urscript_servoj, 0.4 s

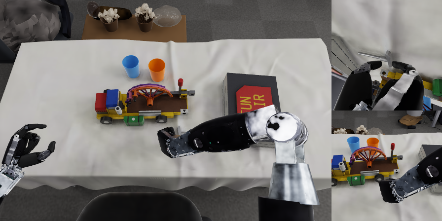R joints -103 -30 112 -100 29 10 35, 334 -73 39, 51 -33 -79, 6 94 -35, 21, tips 28 20 143, 16 63 141, 2 26 75, -14 30 76, -32 34 79. L joints 15 77 -11 -106 35 -38 18, 314 308 169, 44 -89 14, 79 46 40, 43, tips -16 16 142, -6 82 138, 6 33 70, 22 35 69, 39 39 69. Camera 112 -23 772, 42 0 -91, -1 -100 0
servoj([-1.8060, -0.5225, 1.9465, -1.7469, 0.5038, 0.1818, 0.6111]) # right
rq_move(201) # right
set_thumb([0.028, 0.020, 0.143]) # right
set_index([0.016, 0.063, 0.141]) # right
set_middle([0.002, 0.026, 0.075]) # right
set_ring([-0.014, 0.030, 0.076]) # right
set_little([-0.032, 0.034, 0.079]) # right
servoj([0.2612, 1.3355, -0.1929, -1.8441, 0.6162, -0.6643, 0.3110]) # left
rq_move(150) # left
set_thumb([-0.016, 0.016, 0.142]) # left
set_index([-0.006, 0.082, 0.138]) # left
set_middle([0.006, 0.033, 0.070]) # left
set_ring([0.022, 0.035, 0.069]) # left
set_little([0.039, 0.039, 0.069]) # left

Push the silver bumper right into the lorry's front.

servoj([-1.8843, -0.5893, 1.8974, -1.8069, 0.4527, 0.1375, 0.6461]) # right
rq_move(182) # right
set_thumb([0.028, 0.021, 0.143]) # right
set_index([0.016, 0.063, 0.140]) # right
rq_move(134) # left
set_index([-0.006, 0.081, 0.138]) # left
